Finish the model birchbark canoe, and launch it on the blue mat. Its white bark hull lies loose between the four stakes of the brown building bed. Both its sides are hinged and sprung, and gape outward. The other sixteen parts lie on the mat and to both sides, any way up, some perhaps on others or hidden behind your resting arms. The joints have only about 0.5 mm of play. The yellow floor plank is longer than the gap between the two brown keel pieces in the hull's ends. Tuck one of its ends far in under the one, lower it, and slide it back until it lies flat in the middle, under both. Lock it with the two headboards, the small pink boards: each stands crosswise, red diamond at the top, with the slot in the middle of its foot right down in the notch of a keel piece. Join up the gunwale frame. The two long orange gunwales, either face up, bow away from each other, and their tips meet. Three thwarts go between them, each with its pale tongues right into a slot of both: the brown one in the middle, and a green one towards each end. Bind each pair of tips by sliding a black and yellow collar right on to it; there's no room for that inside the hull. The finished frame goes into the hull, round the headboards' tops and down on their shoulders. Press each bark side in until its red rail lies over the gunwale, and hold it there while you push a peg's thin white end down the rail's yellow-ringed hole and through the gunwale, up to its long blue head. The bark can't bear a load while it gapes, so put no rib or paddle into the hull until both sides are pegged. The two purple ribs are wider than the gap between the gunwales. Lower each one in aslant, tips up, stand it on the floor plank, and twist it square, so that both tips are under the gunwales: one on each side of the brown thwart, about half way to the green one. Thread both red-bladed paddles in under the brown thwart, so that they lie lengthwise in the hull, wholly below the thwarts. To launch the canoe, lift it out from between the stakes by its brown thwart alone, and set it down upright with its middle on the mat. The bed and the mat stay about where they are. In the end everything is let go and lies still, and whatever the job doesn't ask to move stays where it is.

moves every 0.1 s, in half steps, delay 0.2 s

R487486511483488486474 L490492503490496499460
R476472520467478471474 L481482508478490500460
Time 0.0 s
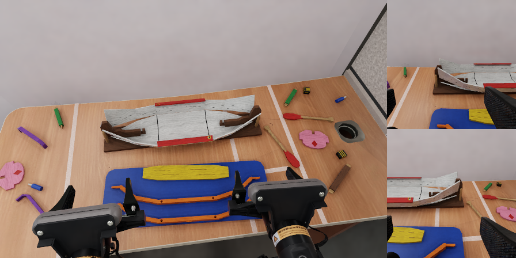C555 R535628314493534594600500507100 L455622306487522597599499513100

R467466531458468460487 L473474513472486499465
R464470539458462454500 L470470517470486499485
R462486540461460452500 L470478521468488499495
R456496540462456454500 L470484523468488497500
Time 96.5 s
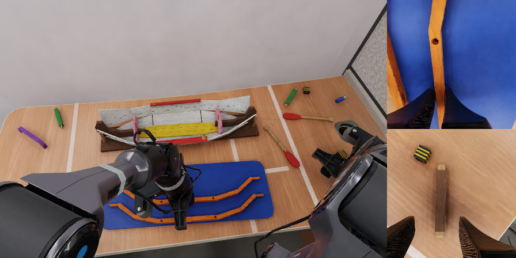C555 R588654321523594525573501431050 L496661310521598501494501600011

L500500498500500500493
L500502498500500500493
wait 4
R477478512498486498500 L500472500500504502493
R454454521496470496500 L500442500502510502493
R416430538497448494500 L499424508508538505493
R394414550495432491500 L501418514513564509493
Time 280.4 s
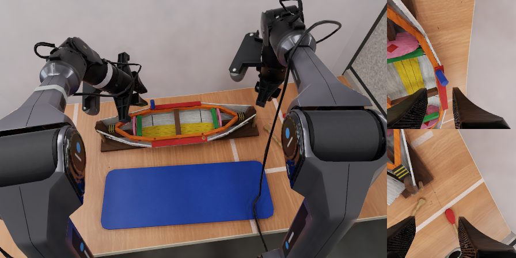C555 R549628370519595524548470582048 L467634368539586532497466594035

R582516526523584492500 L471486487530578543537
R584516529529582493500 L471488485528580543524
R584520527533580491500 L471488485528580543508
R584524527539576492500 L471488487526580543500
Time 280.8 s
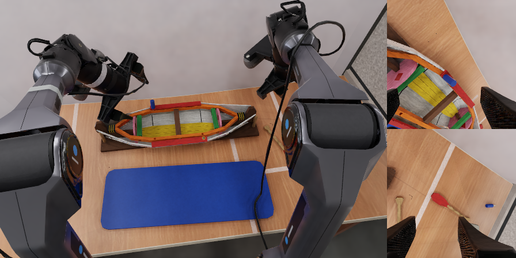C555 R561629373534592521579460546048 L463632366535589530544456578095

R583524530545572492500 L471488487526580541500
R583526532549570495500 L469490487524580541500
R582532528551568495500 L469490487522580540500
R582538528555564497500 L471490485520582540500
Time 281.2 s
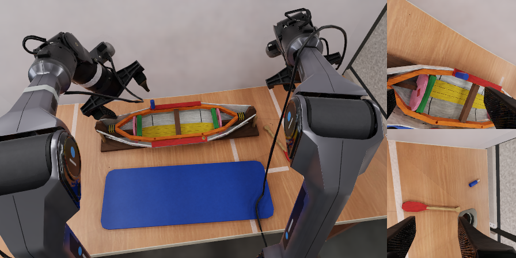C555 R575631377547585522588452498048 L459632364530591528581460543099

R582542528556562500500 L471490485520582542500
R583546530558558502500 L469490487520582542500
R584550529560556504500 L469492489520580542500
R586560529561554508500 L469494487516582542500
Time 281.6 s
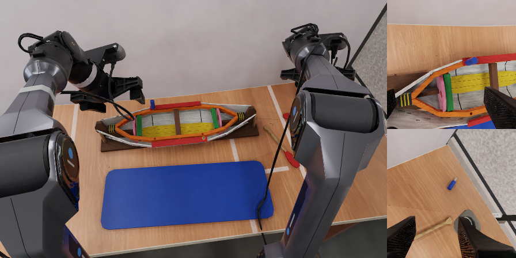C555 R588636381558577526576459450048 L455632362525593526597475498099

R584566529563552510500 L471496485512582541500
R570576525553542511500 L471500485508582541500
R554582522543530510500 L471500485504582541500
R529562515523514506500 L469500485502582540500
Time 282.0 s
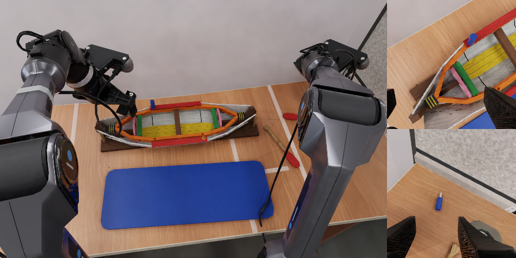C555 R602644384565569531554486417048 L451632360518595525588496453099

R509540509510504503500 L471502485500584540500
R499520506 L473508485498584540500
R498514504 L473512487496584540500
R496514504496494500500 L477520488491574533500
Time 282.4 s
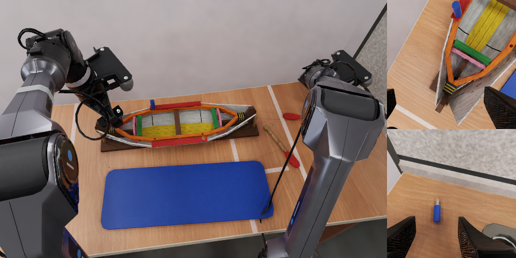C555 R608652386566567533543502410048 L446633358509597521557513419099

R496514504496494500500 L479528486483564528500
R498512502496494498500 L487524489484540518500
R498508502 L495512493491520511500
R498506500 L498502498495508506500
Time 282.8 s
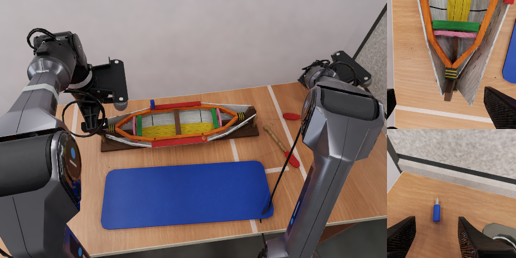C555 R608652387566567533544501410048 L443636357500599515518515403099

R498504500
hold
hold
hold
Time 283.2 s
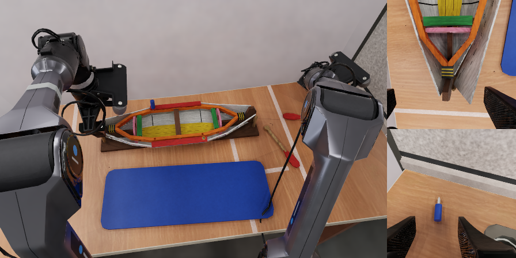C555 R608653387566567534546500411048 L442637356499599513513513402099

hold
hold
hold
hold
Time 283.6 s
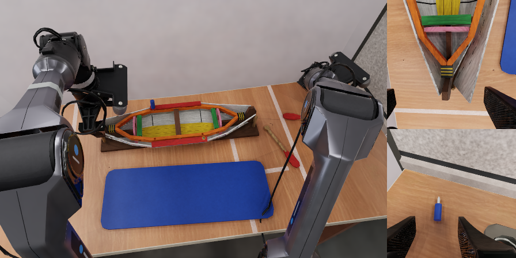C555 R608653387566567534546500411048 L442637356498599512512512401099

R517516512500500500480
R534532524500498500480
R536538526500498500490
R532532521
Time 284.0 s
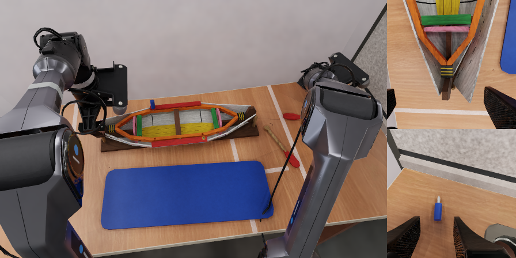C555 R608655387566567534546500411033 L442637356498599512512512401099

R521518514
R511506511
R507496509
R505496507
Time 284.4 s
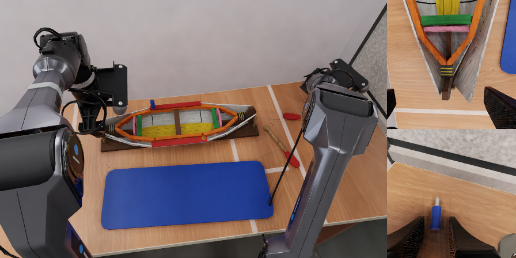C555 R612662390565568533546499411027 L442637356498599512512512401099

R505496507
R506496505
R506496505
R504496502
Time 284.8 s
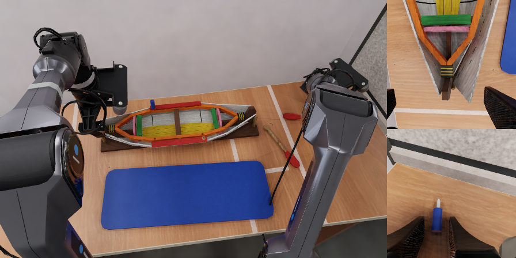C555 R612662390566567534547499412027 L442637356498599512512512401099

R502496502
hold
R502496502502500500472
R502498500502500500472
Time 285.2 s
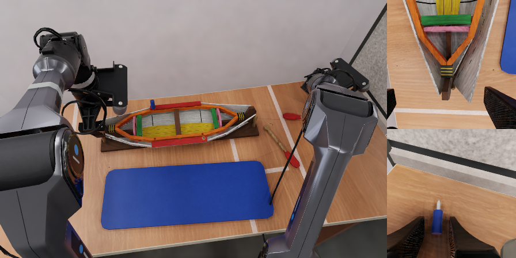C555 R613662391566567534547500412027 L442637356498599512512512401099

R500498500502500500487
R500498500500500500490
R500500500500500500490
R500500500500500500490
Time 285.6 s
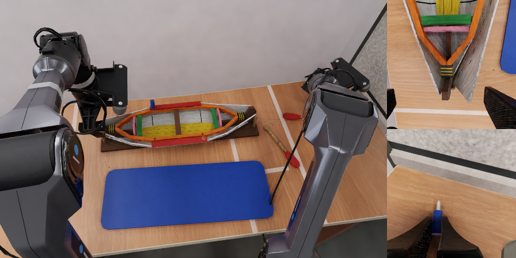C555 R613662391565567535547501412010 L442637356498599512512512401099

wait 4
R492474499
R486448499
R459424486501508512490
R438408474502516520490
R401412462501524534490
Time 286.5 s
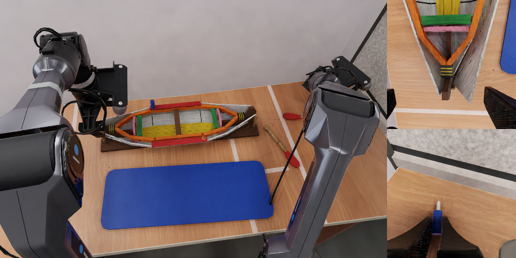C555 R612658391565568535546501411010 L442637356498599512512512401099

R378424452500528544490
R363438444497530552490
R355446441496530556490
R353454441496530558490
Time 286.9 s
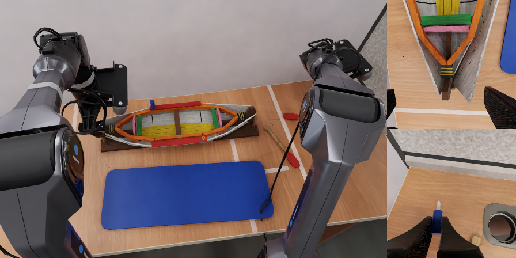C555 R598644385556578527532510406010 L442637356498599512512512401099

R349458441496528560490
R347462442502526562490
R345464442506524565490
R343470440507520567490
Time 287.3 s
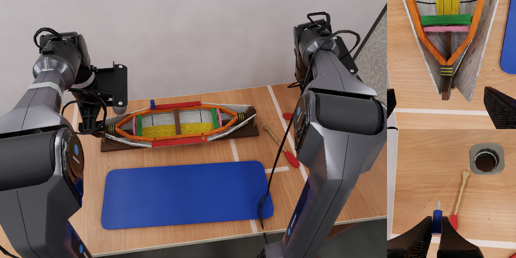C555 R575636376533593518512515402010 L442637356498599512512512401099

R341474442509518571490
R343480442503514573490
R347482442499510572490
R345484442493508574490
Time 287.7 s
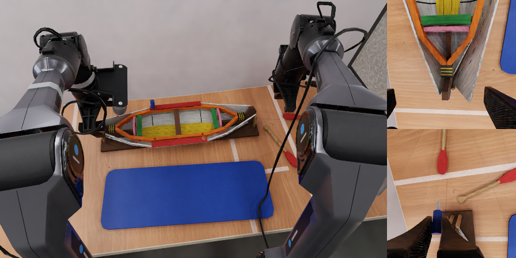C555 R551631368500598521493521402010 L442637356498599512512512401099

R343486440488506575490
R339494440486506575490
R339500440486506575490
R370512451492504561490
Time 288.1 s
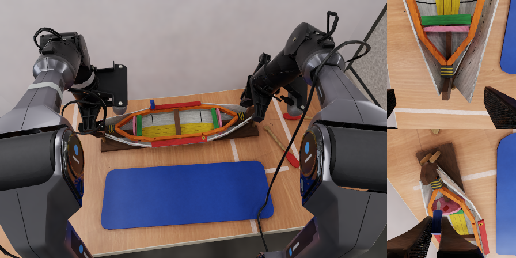C555 R528629359464591520479513403010 L442637356498599512512512401099

R403518466497504546490
R445528486503504526490
R470534495505502515490
R486524501503502506490
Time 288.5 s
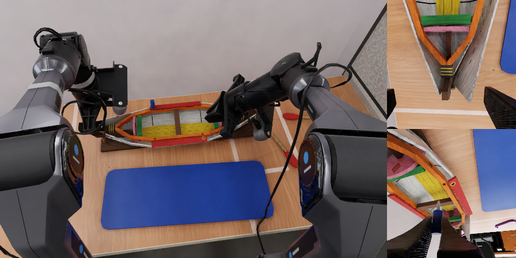C555 R509631351439578515474499403010 L442637356498599512512512401099

R490516499
R492508497
R492506497
R492506495
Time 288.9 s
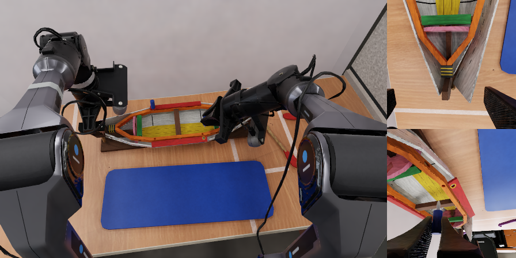C555 R507635351436574519472501404010 L442637356498599512512512401099

R492506495
R494504497
R496504498
R498502500
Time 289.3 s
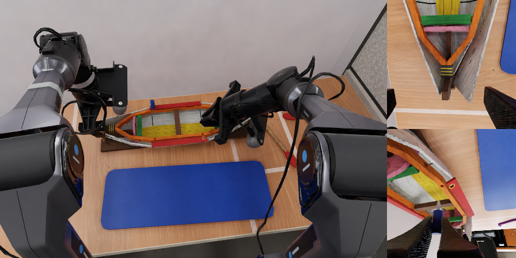C555 R506635351435574519472500404010 L442637356498599512512512401099

hold
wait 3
L500518500498500500500
L500534500496500500500
L500532500
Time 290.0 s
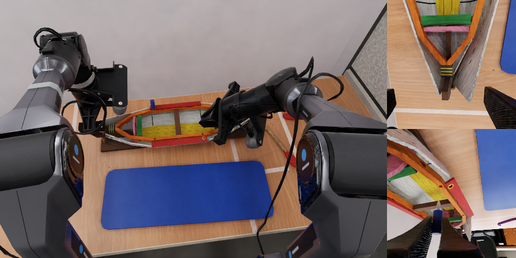C555 R506635351435574519472500404010 L442637356498599512512512401099

L500536498494500499500
L500536500
L500536500494500499500
L500528500
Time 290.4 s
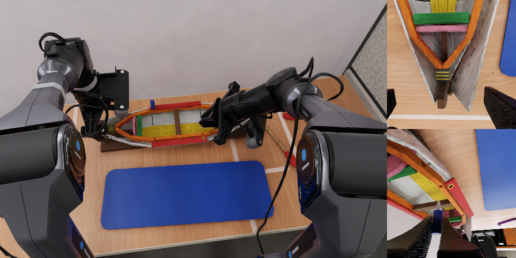C555 R506635351435574518472500404010 L443641356499600508512508401099

L500518500498500500486
L500510500500500500486
L498510500502500500480
L498514500500500500486
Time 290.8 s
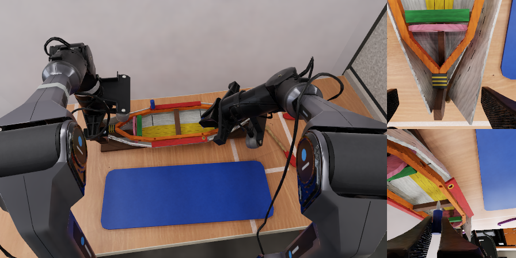C555 R506635351435574518472500404010 L443645355499600506512506401089

L500516500500500500482
L500516500500500500487
L498516500502500500482
L498516502502500500487
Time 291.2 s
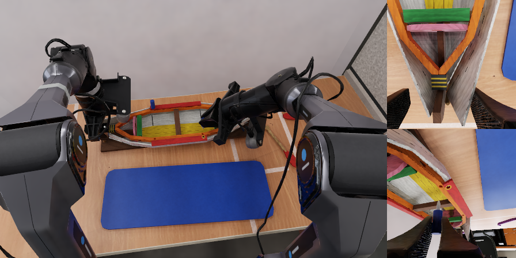C555 R506635351435574518472500404010 L443646355499600505512505401064

L498516502502500500483
L498516502502500500488
L498512500502500500487
L500508500502498500492
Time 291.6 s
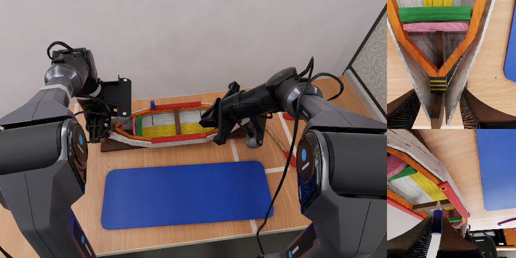C555 R506635351435574518472500404010 L443648355499600506511506401041

L500506498500498500495
L500506498
L500506496
L500506498500498500506
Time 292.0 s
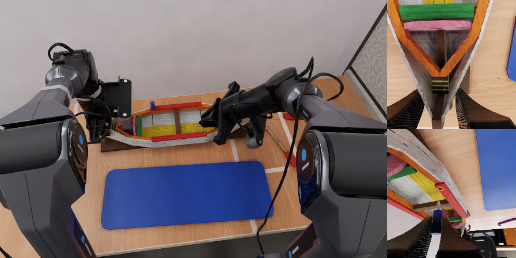C555 R506635351435574518472500404010 L442649356499600506511507401034

L500506496
L500506496
L500504498
L500504498
L500504498
L500504498
L500504498
R500506500
R500512500
R500512498
R500516498 L500504498
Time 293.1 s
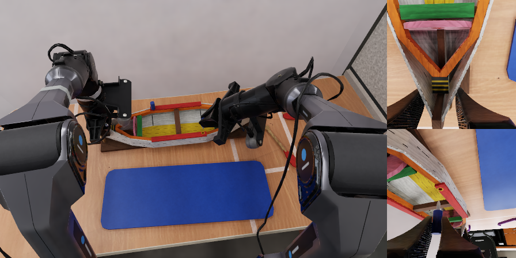C555 R506636351435574519472500404010 L442649356498600507511507401034

R500518496
R500518496
R501516494
R501512494
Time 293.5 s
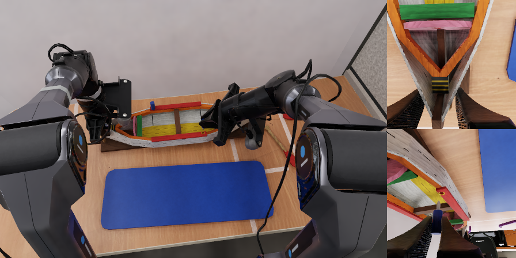C555 R506638351435574519472500404010 L442649356498600507511507401034

R500510496
R500506496
R500506496
R500504496
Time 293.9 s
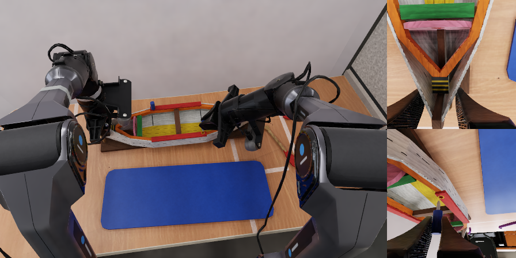C555 R506639351435574519472500404010 L442649356498600507511507401034

R500504496
R500504496
R500504496
hold
hold
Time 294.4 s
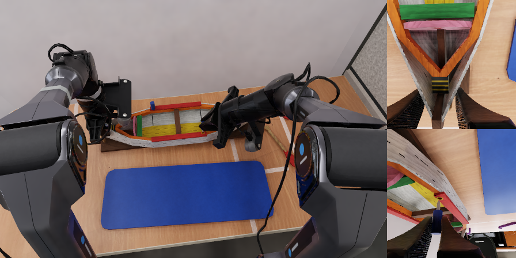C555 R506639351435574519472500404010 L442649356498600507511507401034

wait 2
R500504500
R500510500
R500514502
R500518502
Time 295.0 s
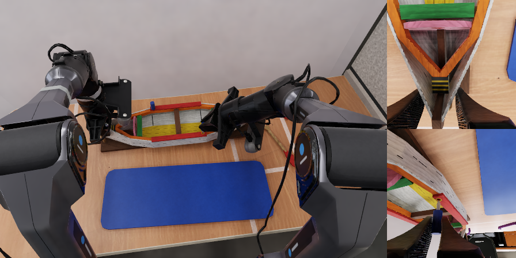C555 R506640351435574519472500404010 L442649356498600507512507401034

R500512500
R500512500
R500514500
R500512500
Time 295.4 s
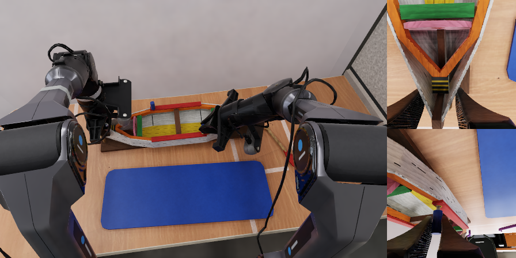C555 R506642351435574519472500404010 L442649356498600507512507401034

R500506500
hold
hold
hold
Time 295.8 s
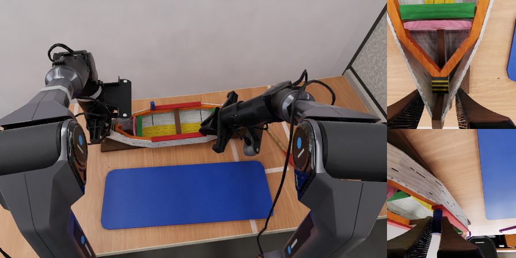C555 R506644351435574519472500404010 L442649356498600507512507401034

L500504498
hold
hold
R500500500500500500518
R500502500500500500518
R500500500500500500513
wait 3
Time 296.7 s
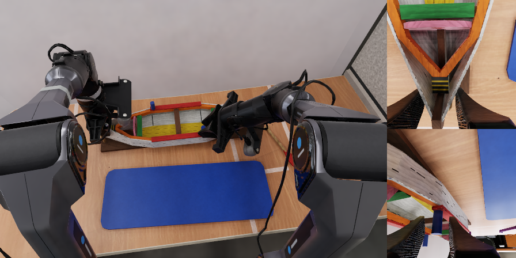C555 R506644351435574519472500404027 L442649356498600507512507401034

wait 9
L500504498498500500526
L500504498498500500526
L500500500500502500515
L500494504
